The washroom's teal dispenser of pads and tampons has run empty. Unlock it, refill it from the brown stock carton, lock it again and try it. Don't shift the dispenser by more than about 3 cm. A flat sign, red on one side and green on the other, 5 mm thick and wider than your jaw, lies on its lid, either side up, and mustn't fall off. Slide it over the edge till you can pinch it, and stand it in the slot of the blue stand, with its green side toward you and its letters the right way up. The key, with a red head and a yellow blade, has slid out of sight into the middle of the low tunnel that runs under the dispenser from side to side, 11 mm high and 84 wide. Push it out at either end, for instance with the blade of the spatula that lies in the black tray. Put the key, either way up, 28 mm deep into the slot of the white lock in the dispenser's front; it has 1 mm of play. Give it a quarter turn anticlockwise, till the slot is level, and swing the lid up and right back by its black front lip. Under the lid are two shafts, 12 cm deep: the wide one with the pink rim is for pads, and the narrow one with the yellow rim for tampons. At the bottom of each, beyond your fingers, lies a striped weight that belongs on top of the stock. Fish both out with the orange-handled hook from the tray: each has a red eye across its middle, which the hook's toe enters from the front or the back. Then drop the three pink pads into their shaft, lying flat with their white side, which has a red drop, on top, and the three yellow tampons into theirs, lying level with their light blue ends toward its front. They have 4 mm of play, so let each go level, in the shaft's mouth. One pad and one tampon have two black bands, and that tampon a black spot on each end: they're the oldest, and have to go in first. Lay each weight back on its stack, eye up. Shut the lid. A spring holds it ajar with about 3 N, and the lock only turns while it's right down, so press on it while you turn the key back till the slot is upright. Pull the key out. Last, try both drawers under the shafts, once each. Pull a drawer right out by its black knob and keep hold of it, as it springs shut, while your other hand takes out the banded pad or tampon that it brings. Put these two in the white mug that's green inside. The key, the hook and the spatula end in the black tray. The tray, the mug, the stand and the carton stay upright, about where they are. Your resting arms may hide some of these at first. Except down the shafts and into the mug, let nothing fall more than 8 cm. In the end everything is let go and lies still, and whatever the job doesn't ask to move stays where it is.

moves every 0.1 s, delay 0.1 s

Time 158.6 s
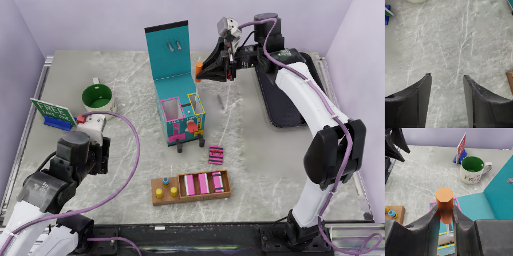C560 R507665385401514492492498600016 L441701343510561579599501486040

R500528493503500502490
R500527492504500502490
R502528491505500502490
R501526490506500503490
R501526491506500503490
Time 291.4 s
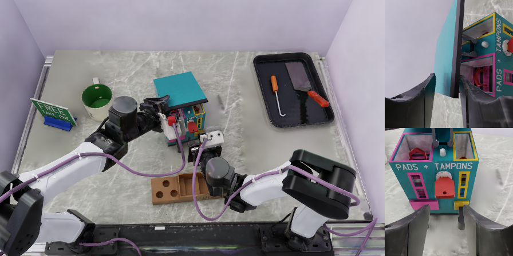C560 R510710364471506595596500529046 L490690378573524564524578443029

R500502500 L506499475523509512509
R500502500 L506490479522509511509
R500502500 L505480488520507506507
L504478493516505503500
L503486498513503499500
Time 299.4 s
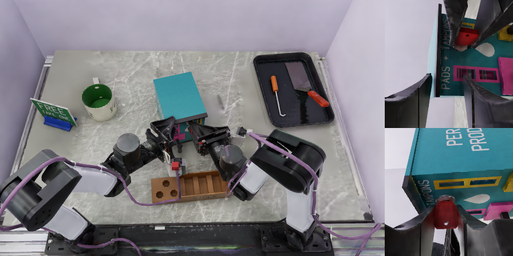C560 R506711374460504592499600495027 L494705370578512561509595470039

L498524493492501505500
L498524493492501505500
L498524493492501505500
L497524494492501505500
L497524494492501505500
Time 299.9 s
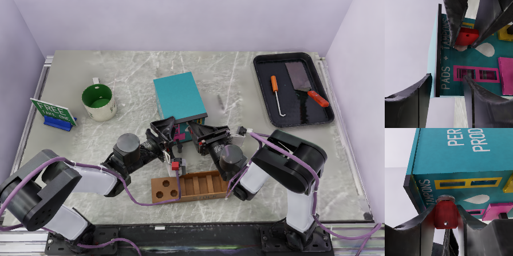C560 R506711374460504592502600496027 L494705370578512561509595470039

L497524494492501505500
L498524493492501505500
R501499498 L498524493492501505500
R502498497 L498524493492501505500
R503498494 L497524494492501505500
R504498492 L497524494492501505500
R503498493 L497524494492501505500
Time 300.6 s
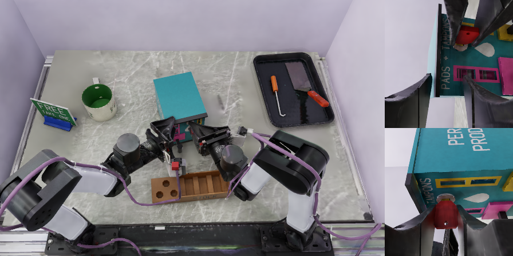C560 R506711373460505591502600496027 L494705370578512561509595470039

R504498493 L498524493492501505500
R504498492 L498524493492501505500
R504498492 L498524493492501505500
R505498491500502502490 L497524494492501505500
R505498491500502502490 L497524494492501505500
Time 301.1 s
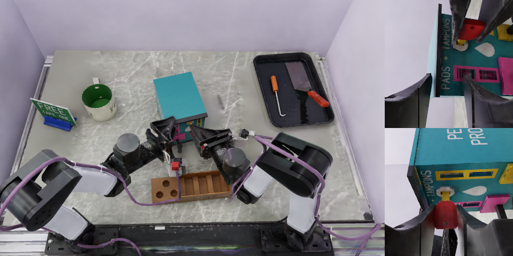C560 R507711371459505591503600496027 L494705370578512561509595470039

R505498492500502502490 L497524493492501505500
R504498492501502502490 L498524493492501505500
R504498492501502502490 L498524493492501505500
R504497493501502502490 L497524493492501505500
R503497494501502502490 L497524494492501505500
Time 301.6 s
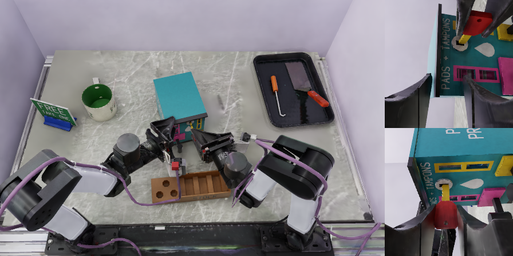C560 R508712367459506591504600495027 L494705370578512561509595470039

R502493497501502503490 L497524494492501505500
R501492498501502503490 L497524493492501505500
R501492499502502504490 L498524493492501505500
R501496499501502503490 L498524493492501505500
R501499499 L497524493492501505500
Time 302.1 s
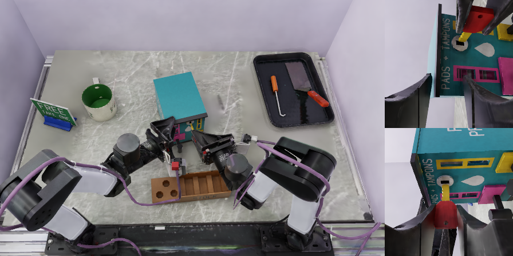C560 R509711366459506591503600495027 L494705370578512561509595470039

R501499499 L497524494492501505500
L497524494492501505500
L497524493492501505500
L498524493492501505500
R500502500 L498524493492501505500
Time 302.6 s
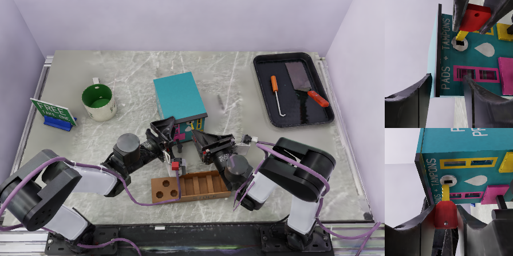C560 R509710366460504592502600496027 L494705370578512561509595470039

L498524493492501505500
L497524494492501505500
L497524494492501505500
R503502495499500499490 L497521493491501506500
R506502491499502498490 L497519493491501506500
R518503485499501492490 L497508492491501506500
R529499483501501487490 L496498491491501506500
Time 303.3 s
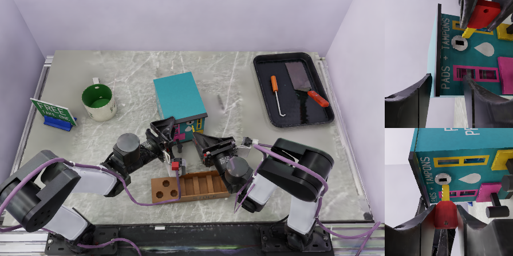C560 R510713364460506592503600495027 L493705370578513561508595469039

R549495492503501477490 L489492486491501505500
R562496501505501468490 L481486482492501503500
R573503513504502460490 L473487481488495499526
R575513516502500455490 L466490481483490495526
R572526519498499450490 L472493485474482490519
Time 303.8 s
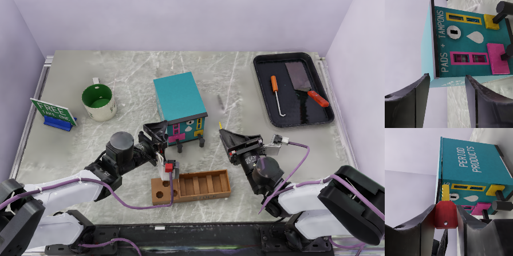C560 R533702365471503596522598503027 L487704363576525560503591458054

R571536520494499448490 L477495490467475487500
R569539525490499448490 L485496494462470484500
R568530532490499450490 L490490497462466481500
R566517541492498453490 L489486498465462479500
R566513547493498454490 L489486498467459479500
